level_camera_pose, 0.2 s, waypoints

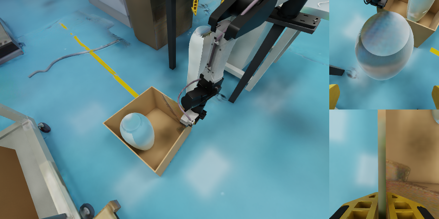R 90 651 295, -22 93 -29, -80 -1 59, 5. L 173 339 697, -19 74 -64, -97 -2 26, 94. Camera 870, -6 87 50, 100 7 0
R523663324478593471420499559005 L543585424481574436403498526094

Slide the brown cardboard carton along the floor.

R533666332484595474418502558000
